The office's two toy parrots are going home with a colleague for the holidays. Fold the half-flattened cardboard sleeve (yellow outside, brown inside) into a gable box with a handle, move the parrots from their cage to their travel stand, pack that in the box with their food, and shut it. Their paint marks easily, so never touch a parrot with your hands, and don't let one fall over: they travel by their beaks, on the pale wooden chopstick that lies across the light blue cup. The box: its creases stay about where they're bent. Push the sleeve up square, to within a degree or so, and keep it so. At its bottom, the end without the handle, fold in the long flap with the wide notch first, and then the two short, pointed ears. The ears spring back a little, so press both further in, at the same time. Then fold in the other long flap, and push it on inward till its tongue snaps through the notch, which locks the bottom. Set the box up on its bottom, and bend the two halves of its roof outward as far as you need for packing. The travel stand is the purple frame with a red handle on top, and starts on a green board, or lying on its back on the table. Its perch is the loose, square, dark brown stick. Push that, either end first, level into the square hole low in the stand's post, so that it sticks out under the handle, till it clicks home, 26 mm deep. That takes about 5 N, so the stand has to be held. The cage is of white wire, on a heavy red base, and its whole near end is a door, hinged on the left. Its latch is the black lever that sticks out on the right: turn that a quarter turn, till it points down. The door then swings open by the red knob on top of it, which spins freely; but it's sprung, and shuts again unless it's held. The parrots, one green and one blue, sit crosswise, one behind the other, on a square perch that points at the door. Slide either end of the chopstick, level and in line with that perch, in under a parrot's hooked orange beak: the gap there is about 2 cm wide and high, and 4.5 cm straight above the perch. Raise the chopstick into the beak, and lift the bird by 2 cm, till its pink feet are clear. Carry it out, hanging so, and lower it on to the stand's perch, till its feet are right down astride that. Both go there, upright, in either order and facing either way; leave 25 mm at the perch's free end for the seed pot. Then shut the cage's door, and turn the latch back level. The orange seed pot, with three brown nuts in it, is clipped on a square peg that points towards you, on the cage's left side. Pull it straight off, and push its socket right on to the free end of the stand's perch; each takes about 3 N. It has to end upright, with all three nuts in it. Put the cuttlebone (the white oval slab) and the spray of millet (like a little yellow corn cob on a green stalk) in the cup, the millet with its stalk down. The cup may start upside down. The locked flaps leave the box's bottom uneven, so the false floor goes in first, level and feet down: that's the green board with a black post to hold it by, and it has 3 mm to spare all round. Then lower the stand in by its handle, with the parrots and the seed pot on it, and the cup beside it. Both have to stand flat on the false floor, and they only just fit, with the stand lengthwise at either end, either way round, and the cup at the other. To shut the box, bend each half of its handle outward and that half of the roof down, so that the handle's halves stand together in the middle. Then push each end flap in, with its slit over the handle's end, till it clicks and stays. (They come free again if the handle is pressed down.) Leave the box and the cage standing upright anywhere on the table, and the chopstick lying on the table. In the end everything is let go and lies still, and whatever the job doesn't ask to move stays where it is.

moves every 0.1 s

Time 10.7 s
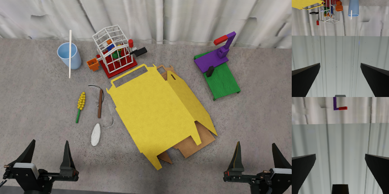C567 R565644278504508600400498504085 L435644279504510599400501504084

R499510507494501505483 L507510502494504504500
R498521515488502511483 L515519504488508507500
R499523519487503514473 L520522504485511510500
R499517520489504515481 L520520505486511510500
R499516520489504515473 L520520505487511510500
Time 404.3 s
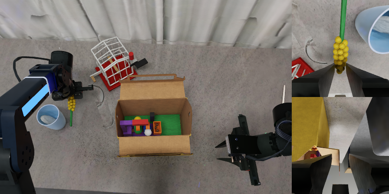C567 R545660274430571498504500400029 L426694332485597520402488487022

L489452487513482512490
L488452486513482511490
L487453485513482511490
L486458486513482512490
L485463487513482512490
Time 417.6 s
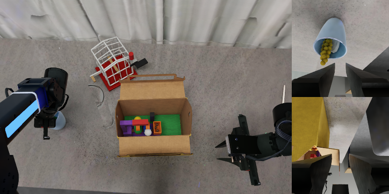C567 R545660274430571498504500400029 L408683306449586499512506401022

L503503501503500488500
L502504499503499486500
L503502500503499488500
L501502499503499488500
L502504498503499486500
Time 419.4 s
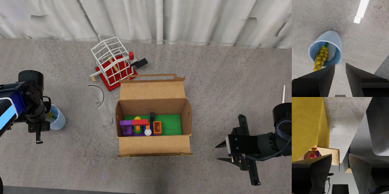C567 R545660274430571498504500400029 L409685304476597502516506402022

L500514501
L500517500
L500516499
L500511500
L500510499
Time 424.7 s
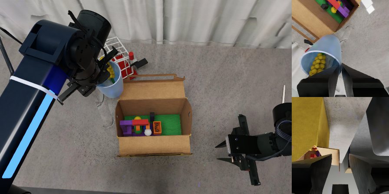C567 R545660274430571498504500400029 L464634314493597524427511433005

L532498496501517499496
L525499498502513500496
L529499498502515499496
L532499498502517499496
L524499500502513499496
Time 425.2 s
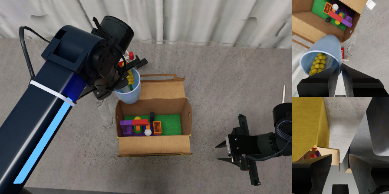C567 R545660274430571498504500400029 L476634311499597525413511452005

L530499498502515498496
L534499497503517498496
L526499499503513498496
L530499498502515498496
L534499498502517498496
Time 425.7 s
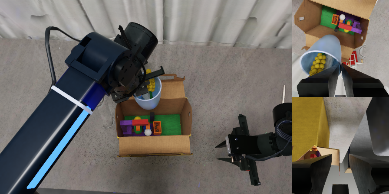C567 R545660274430571498504500400029 L487634309506597525406513470005

L526499499502513499496
L529500496502514498496
L530501497502515498496
L525501499502512498496
L519508500501508498496
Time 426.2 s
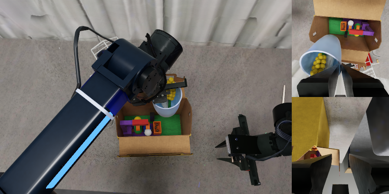C567 R545660274430571498504500400029 L500636306512596524401514492005

L513512503502505499496
L512514503502504499496
L510507503502502498496
L507506504
L505506504
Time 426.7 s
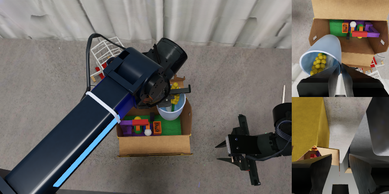C567 R545660274430571498504500400029 L503642306512596523401514496005

L505506504
L506503504502500498496
L506503504502500498496
L506504503502500498496
L505504503
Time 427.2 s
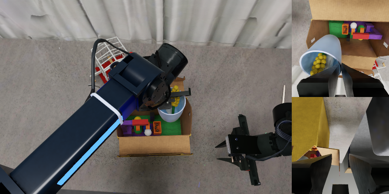C567 R545660274430571498504500400029 L503646306512597523401513497005

L505500503502500498496
L504496504502500497496
L504495504502500498496
L504496503502500498496
L503496503
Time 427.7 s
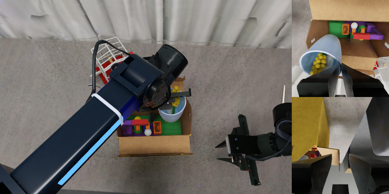C567 R545660274430571498504500400029 L504647306513596523401514497005

L503496503
L503496503
L503496503
L503496503
L503496503
L503496503
L503496503
L502497502
L502497502
L502498502
L502498502
L502498502
L502498502
L502498501
L502498501
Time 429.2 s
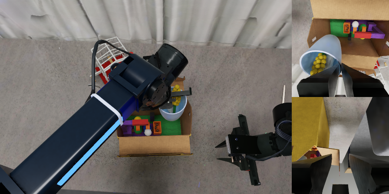C567 R545660274430571498504500400029 L504646307514596524401515497005

hold
hold
hold
hold
L501510500
L502520500
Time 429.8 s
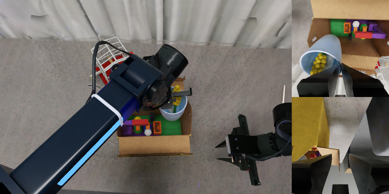C567 R545660274430571498504500400029 L505647307514596525401515497005

L502525500
L503524501
L504523502
L504523502
L504524501
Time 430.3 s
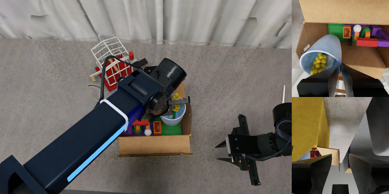C567 R545660274430571498504500400029 L505660307514596524401515497005

L503525501
L503526501
L503526502
L503527501
L502527501
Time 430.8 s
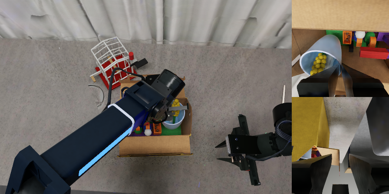C567 R545660274430571498504500400029 L506670307514596524401515498005

L502525501
L503522502500499501496
L503520501
L502519501500500503496
L500512501
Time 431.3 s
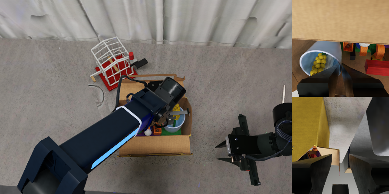C567 R545660274430571498504500400029 L508681307513596524401514497005

L499511501
L500510502501499502496
L500512501
L499509500
L499507501
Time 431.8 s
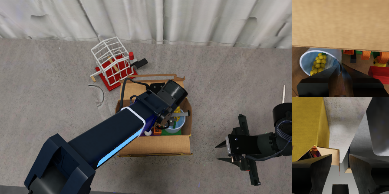C567 R545660274430571498504500400029 L509684307512596524401512498005

L498508501501499502496
L498511500500499503496
L498511500500500503496
L499507500
L499503501
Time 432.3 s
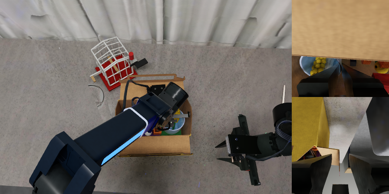C567 R545660274430571498504500400029 L509687307510597524401511497005

L499502501
L498502501
L498502501
L498502501
L498502500
L498502500
L498502500
L498502500
L498502500
L499502500
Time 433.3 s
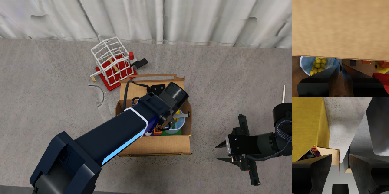C567 R545660274430571498504500400029 L508687307509596525401510497005

hold
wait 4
L500502499
L500502499500500500514
L500501499500500500508
L500500499500500500505
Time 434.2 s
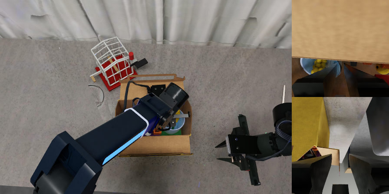C567 R545660274430571498504500400029 L509687307509596525401510497013

L499501498
hold
L499501499
hold
L499501499
L499501499
L499493499
L499485499
L499478499
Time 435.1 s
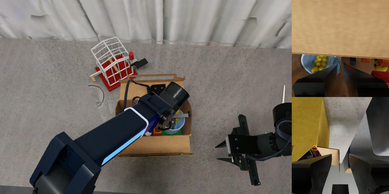C567 R545660274430571498504500400029 L508686307509597524401510497013

L499475499
L499469499
L498463498
L498464498
L497464498
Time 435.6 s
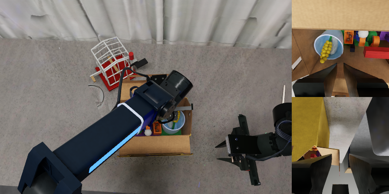C567 R545660274430571498504500400029 L509670307509596525401510497013

L496464498
L495460498499501500500
L496470498
L491478503502509499500
L487482508504517497500
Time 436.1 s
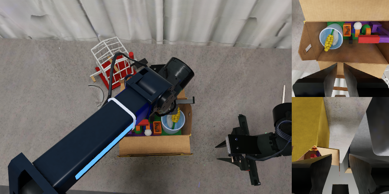C567 R545660274430571498504500400029 L507657308511596526401511503013

R485497500 L489485510505519496500
R471493500501500500500 L491490512506517495500
R462490501502501501500 L494495510505516496500
R475493502501502501500 L499495505503512496500
R475493502501503501500 L498494506504511496506
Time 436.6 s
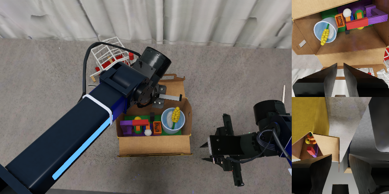C567 R533657274430572499505503400029 L501654313521593529404514524014

R469492501 L496494507504513496506
R463489502502501501500 L495493509505515495500
R476493503 L497494506504511496500
R491498503 L496493508505514496500
R499500502 L493493511506519495500
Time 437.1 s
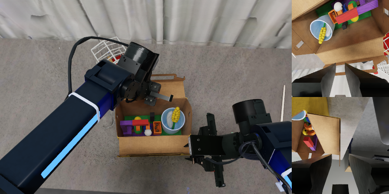C567 R522654274430571500504504400029 L498653317531591530411516543018

R500501502 L491492513507523493505
L489492514508524493505
L491492513508524493506
L492492512508525493500
L493494512508525493505
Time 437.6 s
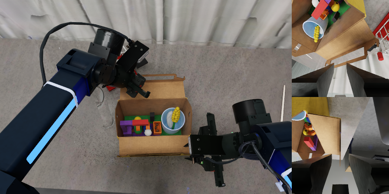C567 R522654274430571500504504400029 L491651324547584527431516570026

L492497510507525494500
L492498509507524494500
L492499508507524493500
L492500507507525493500
L493502506507525493500
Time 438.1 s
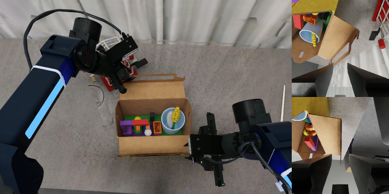C567 R522654274430571500504504400029 L485652331560578517459511591028

L494504504506523493500
L496505502505520493500
L498504500504517494500
L501500498502511495500
L501499498502509495500
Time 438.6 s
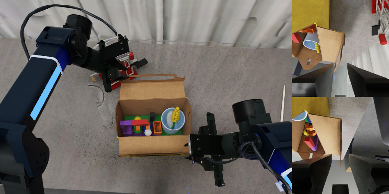C567 R522654274430571500504504400029 L481655333566575508481506598028

L500499499502509495500
L499502500502510495500
L498502499501510495500
L499501499501510494500
L502499497500507495500
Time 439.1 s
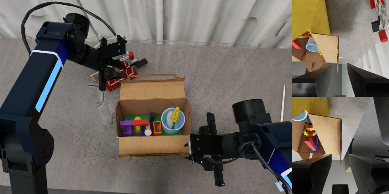C567 R522654274430571500504504400029 L480657335569572502495503600028

L503498496499503496500
L503496497499501496500
L504496497499501496500
L504496497499501496500
L504496497499501497500
L504496497500501497500
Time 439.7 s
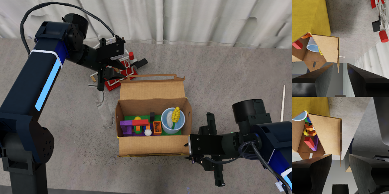C567 R522654274430571500504504400029 L479657335570571501496503600028

L503497497
L503496498
L503494499
L503495499
L503495499
L503495499
L503495499
L503495499
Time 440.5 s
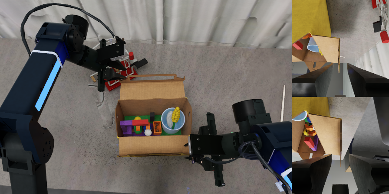C567 R522654274430571500504504400029 L480657334570571500496503600028

L502495499
L502495499
L502496499
L502496498
L502496498
L502496499
L502497499
L502497499
L502498498
L502498498
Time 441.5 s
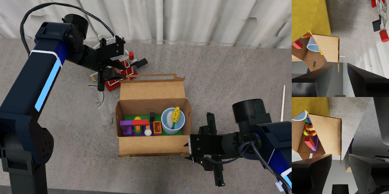C567 R522654274430571500504504400029 L480657334570571501496503600028

R494506500 L507503499
R489512500 L512508499
R486515501 L516511499
R486515503 L516511500501500498500
R491508503 L510506501
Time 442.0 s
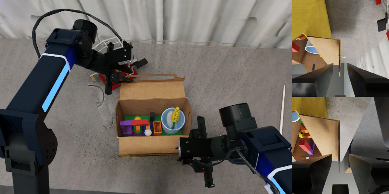C567 R517660274430571499504503400029 L485662334571571500498502600028

R497502503 L504500501
R500500502500501501471 L501497500500500499472
R500500501500501501471 L500497499500500499472
R500499501500501500484 L500497499500500499484
L500498500
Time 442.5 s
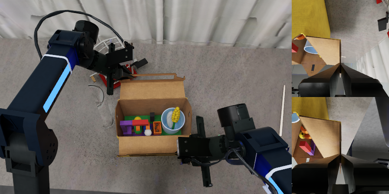C567 R517661274430571500503503400003 L485662334571570501497502600003

L500498500
L500498500
R500489504499500500499 L500487497
R500480508497500500499 L501477494501500500498
R500476512 L501471489
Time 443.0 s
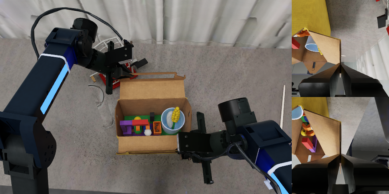C567 R517656276430572499503501400003 L485658333571570501497501600002

R500477515 L501472485
R500480518 L501478482
R500483520 L501481479
R500489522502499501499 L501485476498499499498
R500492524503499501499 L501488474497499500498
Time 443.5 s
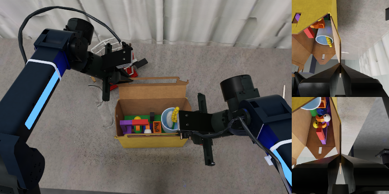C567 R516648286430572499502501400003 L486649323571570500498502600002

R500497526504499501499 L501494473496499499498
R500501528505499501499 L501498473496500499498
R500507527506499501499 L502504474495500499498
R500512527507500501499 L502509474495500499498
R500518522508500501499 L502515478492499499498
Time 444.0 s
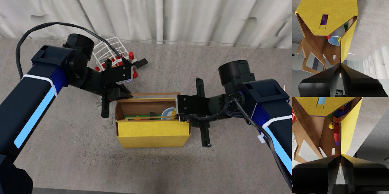C567 R516651297430571505503509400003 L486651311571570496498508600002

R500522518509499501499 L502520482491499499498
R500523513510499501499 L501521488489499499498
R500523508510499501499 L501522492489500499498
R500520504509500501499 L501520496490500499498
R500517501508500501499 L501516500493500499498
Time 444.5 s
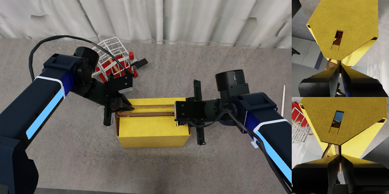C567 R516661302429569515503524403003 L486661306571568485497524597002

R500509500504499500499 L501508501496499499498
R500504500 L501503501
R500502500
hold
R500502499500500500514 L501499501500500499514
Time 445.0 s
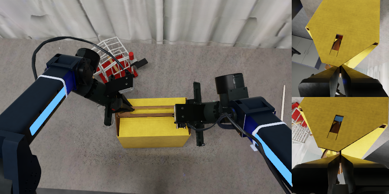C567 R516662302429569517503526403004 L486662306571568484497526597004

R500501499501500500509 L501499501500500499508
R500501500501499500505 L501499501500500499505
hold
hold
hold
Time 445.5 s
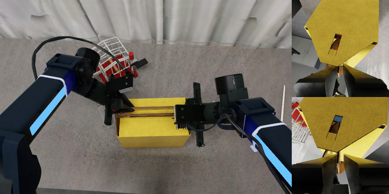C567 R516662302430569517503526404011 L486662307572568484497526597010

hold
hold
hold
R505495498 L494495500
R510490497 L489490502
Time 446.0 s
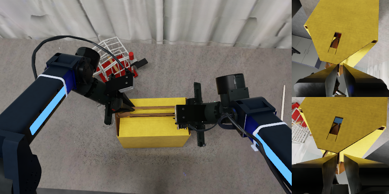C567 R517662302430569517503526404011 L486661307572567484498525597010

R518482495 L482483502
R522478494499500501500 L476479503
R524487498493500501500 L475489497505500501500
R521497502489499500500 L478499491509501501500
R518504502488499500500 L480503492512501501500
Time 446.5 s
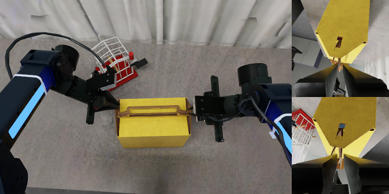C567 R528656303430570512502519402011 L475656306573568489496520598010

R509503498493499500500 L489501497509501501500
R506503499494499501490 L491503498508501502490
R505503502493499501490 L491505496508501502490
R507505503493500501500 L491505495508501502500
R506504501494500500500 L492504497507500502500
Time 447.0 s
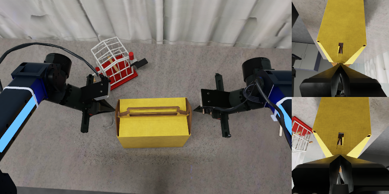C567 R532658304430571504503509400000 L472658304573569495498509600000

R505503501494500500500 L492504498507500502500
R505503501494499500500 L492504497506500502500
R506504501494499500500 L492504497506501502500
R505503500495500500500 L493503498505501502500
R503502498 L496501499503500502500
